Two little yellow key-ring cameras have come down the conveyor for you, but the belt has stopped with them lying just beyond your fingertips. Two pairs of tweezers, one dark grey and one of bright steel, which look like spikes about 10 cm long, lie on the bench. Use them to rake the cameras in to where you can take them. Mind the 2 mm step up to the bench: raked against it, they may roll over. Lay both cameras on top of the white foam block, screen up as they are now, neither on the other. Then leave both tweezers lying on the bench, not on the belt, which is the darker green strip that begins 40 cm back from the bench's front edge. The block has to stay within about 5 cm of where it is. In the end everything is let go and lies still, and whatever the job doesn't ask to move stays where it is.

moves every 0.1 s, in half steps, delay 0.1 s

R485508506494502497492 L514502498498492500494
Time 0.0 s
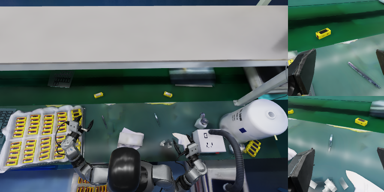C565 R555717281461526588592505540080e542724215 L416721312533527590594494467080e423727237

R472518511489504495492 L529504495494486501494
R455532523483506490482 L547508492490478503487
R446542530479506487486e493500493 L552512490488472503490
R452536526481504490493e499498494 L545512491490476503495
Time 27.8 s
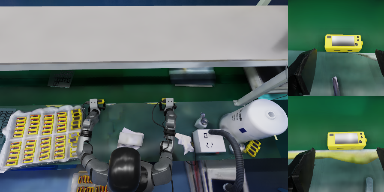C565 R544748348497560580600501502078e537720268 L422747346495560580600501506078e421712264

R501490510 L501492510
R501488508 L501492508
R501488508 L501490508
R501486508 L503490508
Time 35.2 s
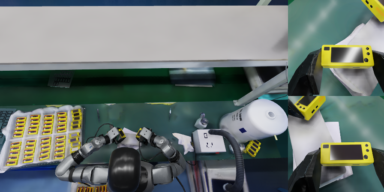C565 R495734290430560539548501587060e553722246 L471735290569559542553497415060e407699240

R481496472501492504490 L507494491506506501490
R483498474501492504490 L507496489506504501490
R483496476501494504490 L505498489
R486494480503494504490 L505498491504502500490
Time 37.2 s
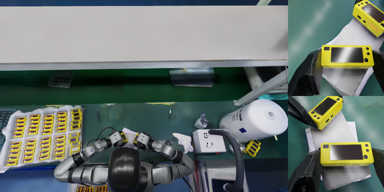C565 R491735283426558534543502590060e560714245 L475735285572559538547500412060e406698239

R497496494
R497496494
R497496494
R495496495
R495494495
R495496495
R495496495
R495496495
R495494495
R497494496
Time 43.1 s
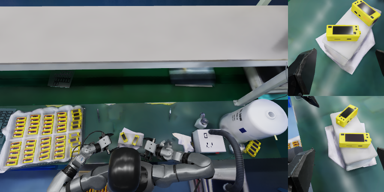C565 R498725271420552529536504593079e565667245 L462730279572558539548500412078e407689221

R531520530505508489500
R524514521503506492500
R514508514502504496500
R507504507
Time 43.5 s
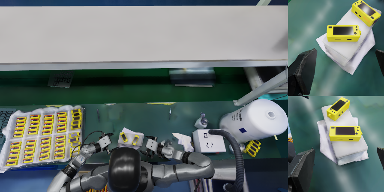C565 R502728274423556532539500592079e565667245 L462729279572558539548501412078e407689221

R501500504
hold
hold
hold
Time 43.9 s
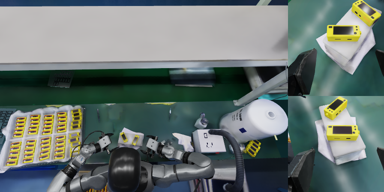C565 R502728275424555533539500592079e565668245 L462729279572558539548501412078e407689221

hold
hold
hold
hold
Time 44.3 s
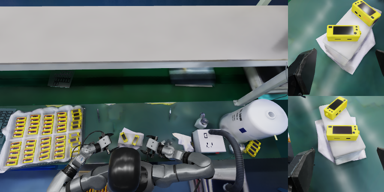C565 R502728275424556533539500592079e565667245 L462730279572558539548501412078e407689221

hold
hold
hold
hold
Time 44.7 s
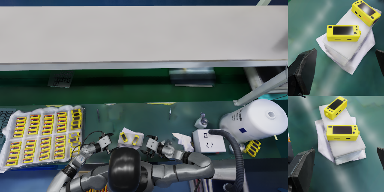C565 R502728275424556533539500592079e565667245 L462729279572558539548500412078e407689221

hold
hold
hold
hold
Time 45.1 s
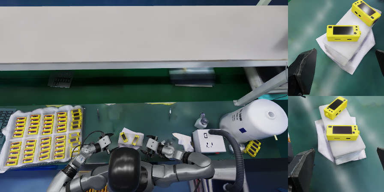C565 R502728275424556533539500592079e565667245 L462729279572558539548500412078e407689221

done
